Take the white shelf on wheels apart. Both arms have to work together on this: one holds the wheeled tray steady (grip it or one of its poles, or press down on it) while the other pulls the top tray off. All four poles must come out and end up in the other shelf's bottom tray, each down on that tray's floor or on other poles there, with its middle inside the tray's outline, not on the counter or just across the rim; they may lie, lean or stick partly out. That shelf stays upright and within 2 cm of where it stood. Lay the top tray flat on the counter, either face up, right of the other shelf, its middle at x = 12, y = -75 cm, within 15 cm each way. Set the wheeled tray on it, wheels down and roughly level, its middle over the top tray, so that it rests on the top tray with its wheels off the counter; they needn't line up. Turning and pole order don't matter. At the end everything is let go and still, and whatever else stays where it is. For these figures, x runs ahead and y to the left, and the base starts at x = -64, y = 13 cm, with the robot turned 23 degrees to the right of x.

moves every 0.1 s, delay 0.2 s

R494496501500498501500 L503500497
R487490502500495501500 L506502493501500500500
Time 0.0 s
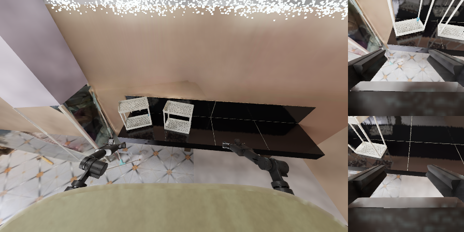C544 R604692376500566575600501500079e607638240 L396695377499567574600500501080e393638242 E500545

R475482503498490503492 L511501487503501501493
R464473505497485504492 L517501481504502501493
R457465506496482504485 L526500476506504500488
R452460507495482504492 L532498472508505500493
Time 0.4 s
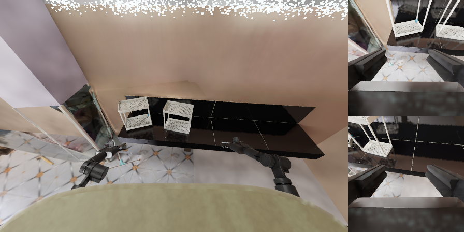C544 R597687377490568573599504511074e612637244 L399694373500565576600501499076e396638236 E500545

R450455507494483503487 L537496470509507499490
R452454506494484501492 L539494470508508499493
R455451506494488499486 L541492472508509499488
R458449506495492497493 L542491474508511499493e499491470
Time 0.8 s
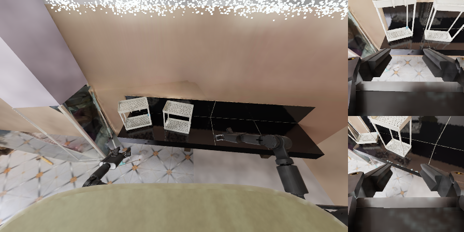C544 R577671379469573561593511535056e617631262 L414692362508554584600501490062e402637220 E500545

R460449505496496495492 L541489475508511498491e493492475
R459446506496498494500 L541488475508512498500
R459447505498501495500 L541488476507512498500
R459446504499503495500 L541487476507512497500
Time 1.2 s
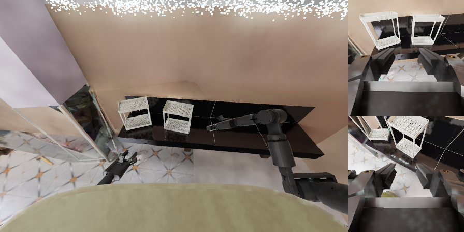C544 R560650381467580550589510544043e610622284 L431686352523542588597501474050e402633208 E500545

R458448502501505496500 L539487478506512497500
R458447502502507496500 L538488478505512497500
R462454499502507496500e461466522 L531490482504510497500
R466458499503506497500 L524493485503508498500
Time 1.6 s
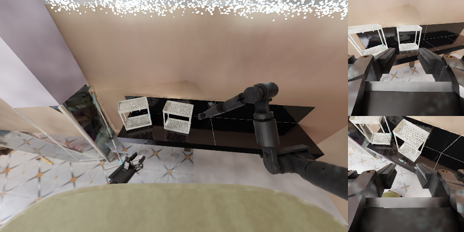C544 R543628382475583550593505538042e594608300 L448679342541531586590500457048e397631202 E500545

R477471500503504499500 L515496490502505499500
R485482500502503499500 L510499493501503499500
R492491500 L505501497
R496496500 L502502499
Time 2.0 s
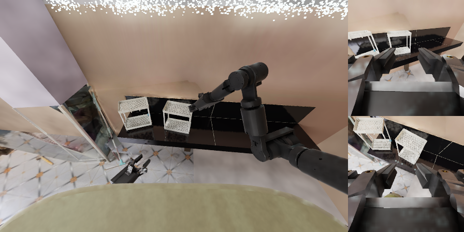C544 R531615382483582554595500530042e581597306 L457675337550525583586500448048e393630202 E500545

R499499500
L500502500
R498498500
R498498500
hold
R500507500e500507500 L500507500e498507501
R500513501e500514500 L500514500e498514501
R500518500e500518500 L500518500e499518501
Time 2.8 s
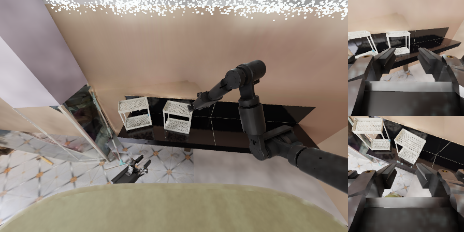C544 R530614382484582554596500529042e580596307 L458675336551525582585500447048e392631202 E500545

R499518500e500518500 L500518500e500518500
R500518500e500518500 L500518500e500518500
R500518500e500518500 L500518500e500518500
R499518500e500518500 L500518500e500518500
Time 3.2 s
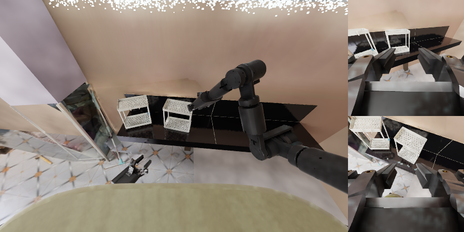C545 R532615379483582554595500530042e582597305 L460677333551525583585500448048e395631198 E500545

R499518499e499518500 L500518500e500518500
R500518499e500518500 L500519500e500518500
R500518500e500518500 L500519500e500518500
R499517500e499518500 L500518500e500518500
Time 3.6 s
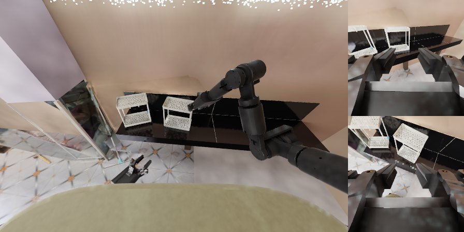C545 R534614382483582555595500530042e584597307 L462676336551525583585500448048e397631201 E500545

R499518500e499518500 L499518500e500518500
R500518500e500518500 L499518500e500518500
R500518500e500518500 L500518500e500518500
R500518500e500518500 L500518500e500518500
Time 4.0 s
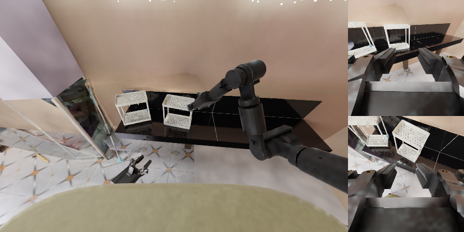C546 R532616378484582555596500529042e582598303 L461678332551525582585500447048e394632198 E500545

R500518500e500518500 L500518500e499518500
R499518500e500518500 L500518500e499518500
R499518500e500518500 L500518500e500518500
R500518499e500518500 L500518500e500518500
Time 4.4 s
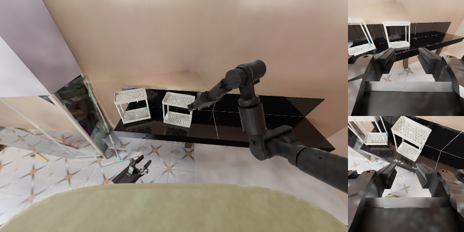C545 R528615379483582555596500530042e578598305 L457677334551525582585500448048e391632199 E500545

R500518499e500518500 L500518500e500518500
R500518500e499518500 L499519501e500519500
R500518500e499518500 L499518501e500519501
R499518500e500518500 L500518500e500518500
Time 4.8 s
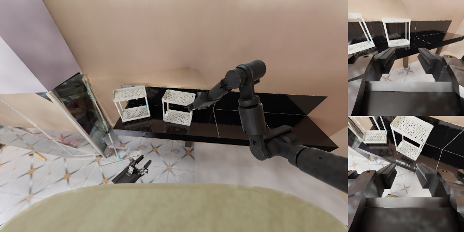C545 R533613379483582555595500530042e583596305 L461675333551525583585500448048e396630198 E500545

R499518500e500518500 L500518500e500518500
R500518500e500518500 L500518500e500518500
R500518500e500518500 L500518500e500518500
R500518500e500518500 L500518500e500518500
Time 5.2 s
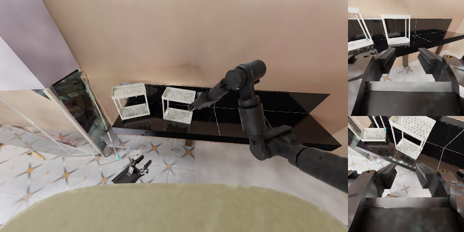C545 R530619376483582555596500529042e580601301 L459681330551525582585500447048e393635196 E500545

R500518500e500518500 L500518500e500518500
R499518500e500518500 L500518500e499518500
R499517500e499518500 L500518500e499518500
R500518500e500518500 L500518500e500518500
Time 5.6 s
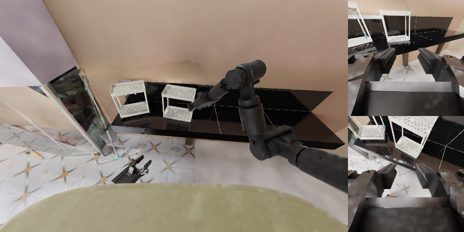C545 R533616382483582554595500531042e584598308 L462678336550525583586500448048e398633200 E500545

R500518500e500518500 L500518500e500518500
R500512500e500512500 L499512500e500512500
R500506499e500506500 L500506500e500506500
R500503500e500503500 L500504500e500504500
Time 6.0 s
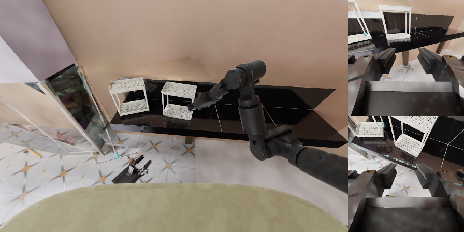C545 R528615380483582555595500530042e579597305 L457677334551525583585500448048e392632199 E500545

R500503500e500504501 L500504500e500504500
R500503500e499504501 L500503500e500505499
R500503500e499504501 L500503500e499506499
R500503500e500504502 L500503500e499507499
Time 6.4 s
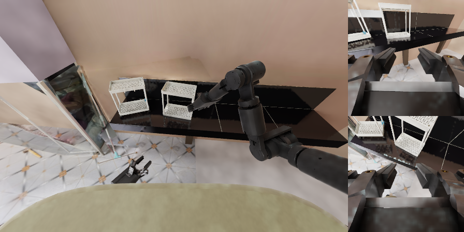C545 R528616380483582554595500530042e579598305 L457679333550526582585500448048e392632199 E500545

R500504500e500504501 L499504500e500505499
R500503500e500503500 L499503500e500504500
R499503500e500503501 L500503500e500505500
R499503500e499504501 L500503500e500506499
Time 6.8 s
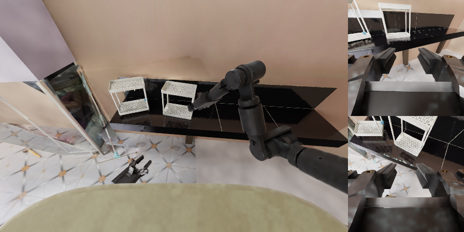C545 R529616380483582554595500530042e579598305 L457678334551525583585500448048e392632199 E500545

R500503500e499505501 L500503500e500506499
R500504500e500504500 L500504500e500505500
R500503500e500503500 L500503500e500503500
R500502500e500503500 Le500503500
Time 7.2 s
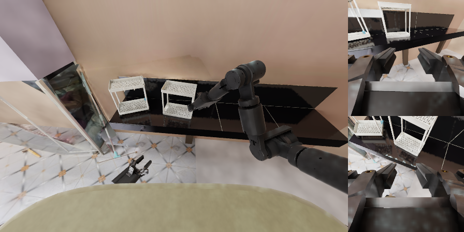C545 R528613379484582555596499529042e577596304 L456676333551525582585499447048e389630199 E500545

Re500502501 Le500503500
Re500502501 Le500503500
Re500502501 Le500503500
Re500502501 Le500503500
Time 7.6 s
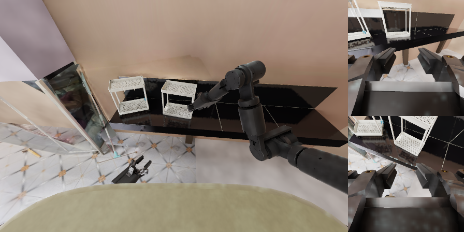C545 R527614379484582555596500529042e577596304 L456676333551525582585499447048e389630199 E500545

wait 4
B504503500
B507507500
B511510500
B514512500
B515513500
B515513500
B514514500
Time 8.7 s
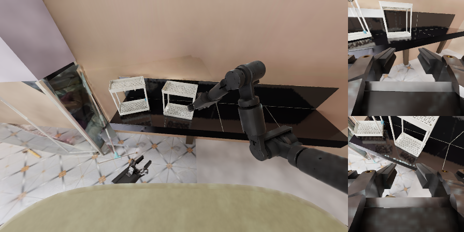C545 R529615380484582555596500529042e579597305 L458677334551525582585499447048e391631200 E500545

B514514500
B514514501
B515513501
B515513500
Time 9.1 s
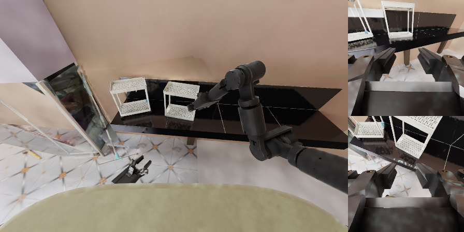C545 R528613380484582555596500529042e578596305 L457676334551525582585499448048e391630200 E500545

B515513500
B515513500
B514513500
B514513500
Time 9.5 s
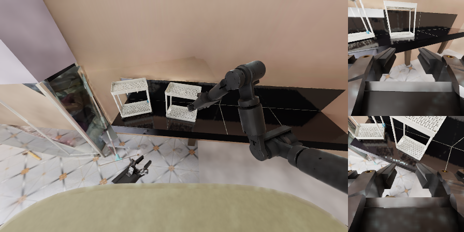C546 R531619375484582555596500529042e580602300 L459682329551525582585499447048e392636195 E500545

B514514500
B514514500
B515514500
B515513500
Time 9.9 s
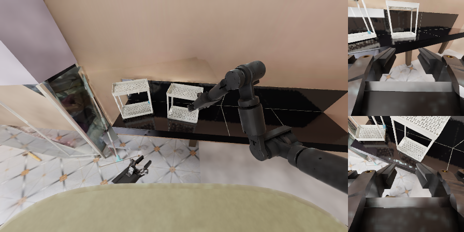C544 R529614380484582555596500529042e579596305 L458676334551525582585499448048e392630200 E500545

B515513500
B515513500
B515513500
B514513500
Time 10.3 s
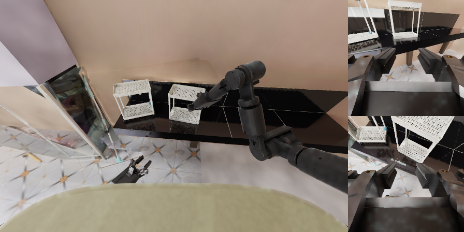C545 R532615382483582555595500530042e582598307 L461678336551525583585499448048e396632201 E500545

B514514500
B514514500
B515514500
B515513500
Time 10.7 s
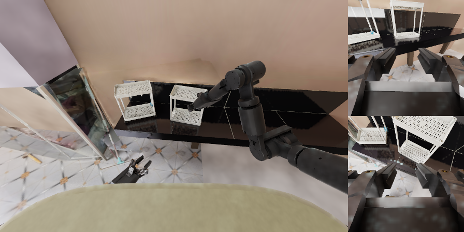C545 R530615380484582555596500529042e580597304 L458678334551525582585499447048e392631200 E500545

B515513500
B515513500
B514513500
B514513500
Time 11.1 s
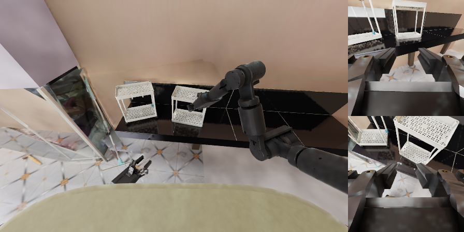C545 R532617379484582555596500529042e582599304 L461680333551525582585499448048e395633199 E500545

B514513500
B515513500
B515514500
B515514500
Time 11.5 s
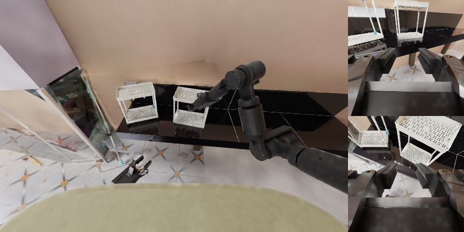C544 R534612383483582555596500530042e584595308 L462675337551525583585499448048e397629202 E500545

B515514500
B515514501
B514513500
B514513500
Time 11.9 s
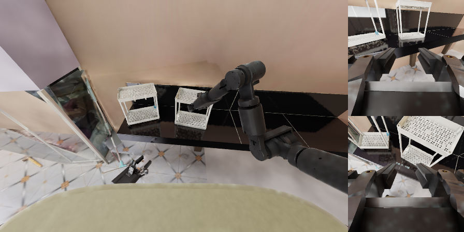C544 R532616383483582554595500530042e582598308 L461678336550525583586499448048e396632201 E500545

B514513500
B515513500
B515513500
B515513500
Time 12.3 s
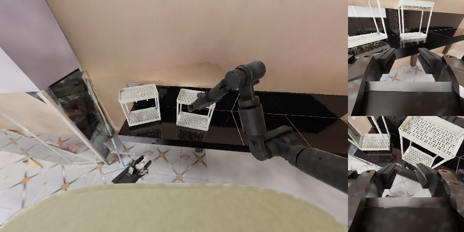C545 R531615379483582554595500530042e581597305 L460677333550525583586499448048e395631198 E500545

B515514500
B514514500
B514514500
B514513500
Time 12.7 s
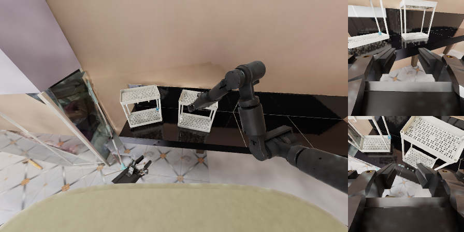C545 R531611379484582555596500529042e580594304 L459674334551525582585499447048e392628200 E500545

B515513500
B515513500
B515513500
B515513500
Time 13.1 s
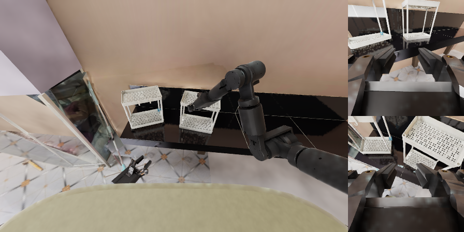C545 R531617379484582555596500529042e581599304 L459679334551525582585499447048e393633200 E500545

B514513500
B514514500
B514514500
B515514500
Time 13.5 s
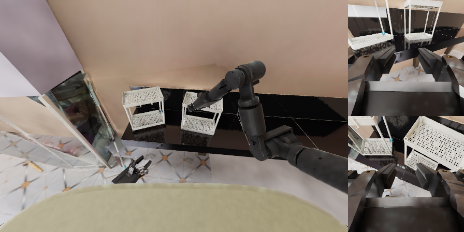C545 R529616380483582554595500530042e580599306 L458679333550525583586499449048e394633198 E500545

B515513500
B515513500
B515513501
B514513500
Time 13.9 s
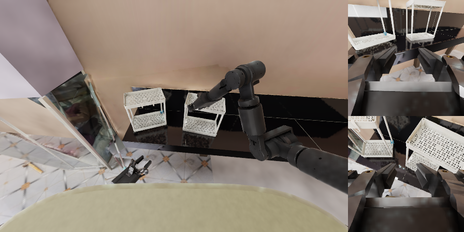C545 R529614382484582555596500530042e579596307 L457677336551525582585499448048e392630201 E500545

B514514500
B514514500
B515514500
B515513500
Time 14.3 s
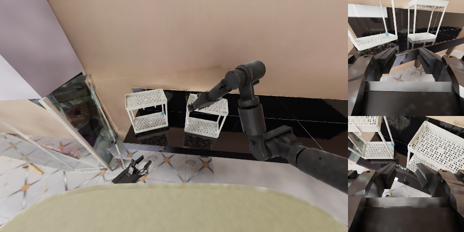C545 R531617378483582555595500530042e581599303 L459679332550525583585499448048e394633197 E500545

B515513500
B515513500
B515513500
B514513500
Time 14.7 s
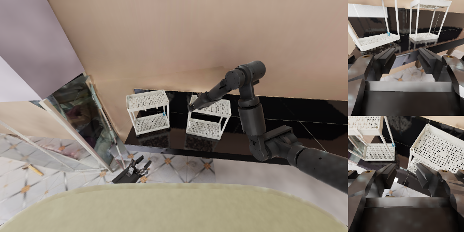C546 R530616377483582554595500530042e580599303 L459679331550525583586499448048e394633196 E500545

B514513500
B514513500
B515514500
B515514500
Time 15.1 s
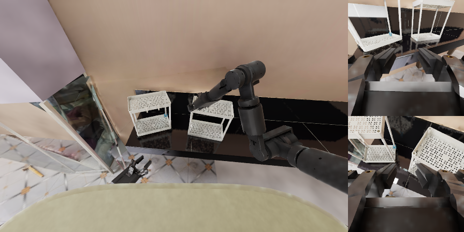C544 R529615379484582555596500529042e579597304 L457677334551525582585499447048e391631200 E500545

B515514500
B515514501
B514513501
B514513500
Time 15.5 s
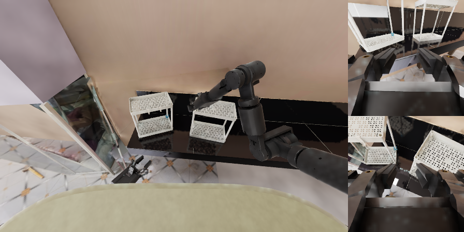C545 R527609383484582555596500529042e577592308 L455672337551525582585499448048e390626202 E500545

B514513500
B515513500
B515513500
B515513500
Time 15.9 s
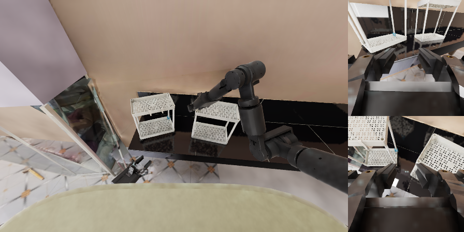C544 R530613381483582554595500531042e581595307 L459675334549525583586499449048e396629198 E500545

B515513500
B514514500
B514514500
B514514500
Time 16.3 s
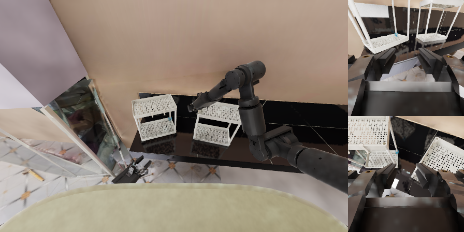C545 R530614380484582555596500530042e580596305 L458677334551525582585499448048e393630200 E500545

B515513500
B515513500
B515513500
B515513500
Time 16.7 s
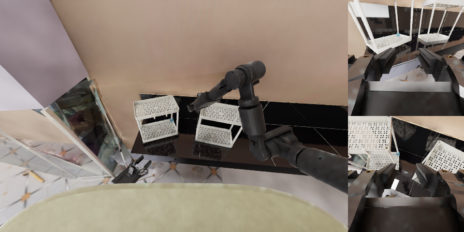C545 R531614376484582555596500529042e581597301 L460677331551525582585499447048e393631197 E500545

B515513500
B514513500
B514514500
B514514500
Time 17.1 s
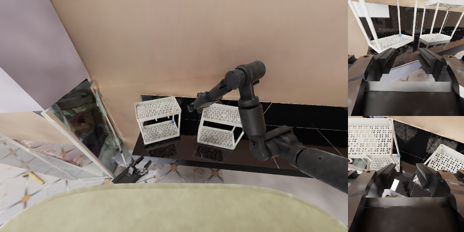C544 R530614380484582555596500529042e580596304 L458676334551525582585499447048e392630200 E500545

B515514500
B515513500
B515513500
B515513500
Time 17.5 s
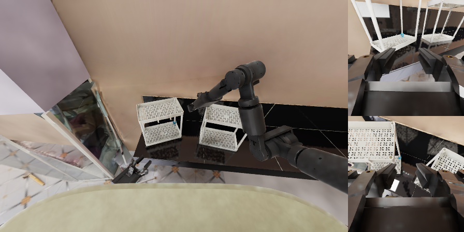C545 R533616382483582555595500530042e583598307 L461678335550525583585499448048e396632200 E500545

B514513500
B514513500
B514513500
B515513500
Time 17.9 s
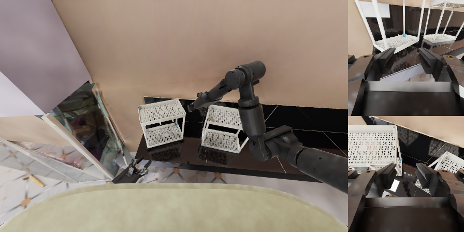C545 R530616380483582554595500530042e580599305 L459679333550525583586499448048e394633198 E500545

B515514500
B515514500
B515514500
B514513500
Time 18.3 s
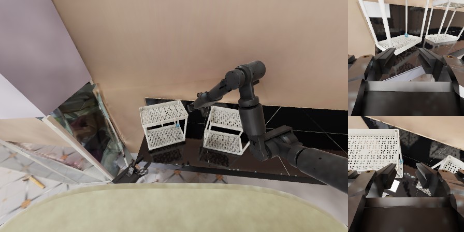C545 R526614376484582555596500530042e576596301 L455677330551525582585499448048e389630195 E500545

B514513500
B514513500
B515513500
B515514500
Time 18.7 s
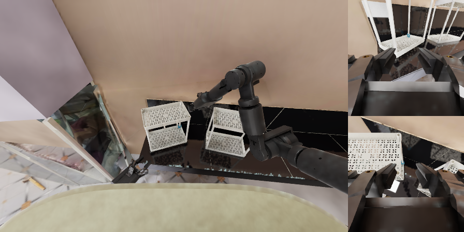C545 R530615380483582555595500530042e581597305 L459677334550525583585499448048e394631199 E500545

B515514500
B515514500
B515513500
B514513500
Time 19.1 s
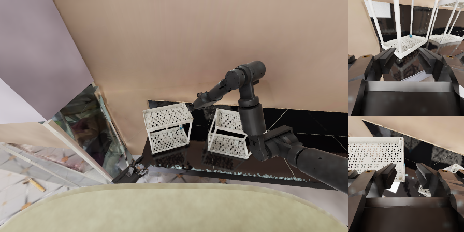C545 R531614381482582554595500532042e583596308 L461676334549525584586499450048e399630198 E500545

B514513500
B514513501
B511510501
B507507500
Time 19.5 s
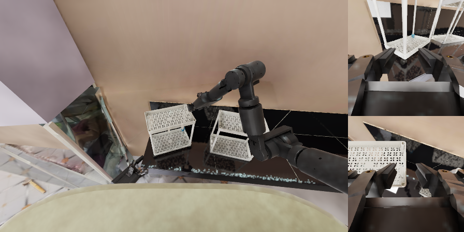C544 R529614381484582555596500529042e579596305 L458676335551525582585499448048e392630200 E500545

B504504500
hold
hold
hold
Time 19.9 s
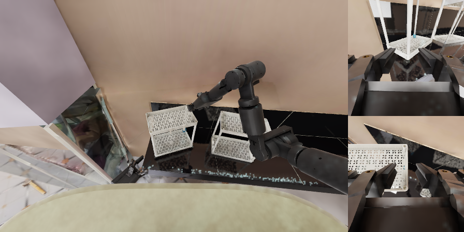C545 R529614380483582555596500530042e579596305 L457677334551525582585499448048e392630200 E500545

R500505501 L503503504
R500510503 L507505509
R500520508 L515509518499501501500
R500529512 L521513527499502501500
R498530513499500500489 L521512530500501500490
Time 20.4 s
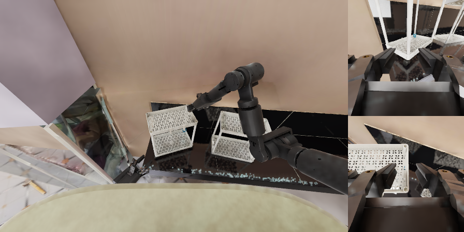C545 R528617382483582555596500530042e579598305 L459678337551526582585500447048e394632203 E500545

R497528513499500500489 L519511530501500499490
R497520509500500500488 L514508522500500500486
R498514506 L509504514500500500495
R499507503500500500473 L504502507500500500465
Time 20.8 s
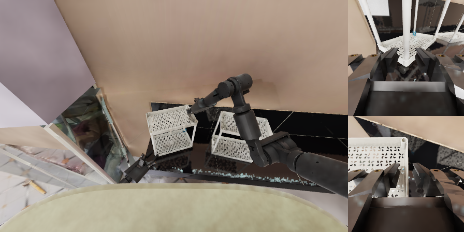C545 R527628387483582554596501529028e580602302 L468684348552527581584500446036e399636214 E500545

R500502500500500500475 L501501502500500500468
R500501500500500500487 L500500500500500500481
L500501500500500500490
L500501500500500500490
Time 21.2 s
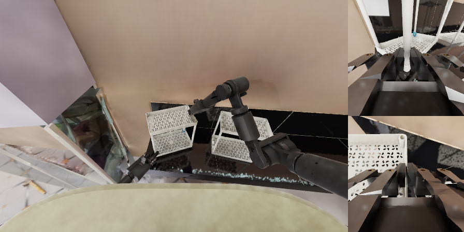C545 R527630388483582554596500529004e580603302 L470684351552526581584500446010e401637218 E500545

L500500500500500500490
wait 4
R500496500
R500491500
R500484500
R500479500
R500481500
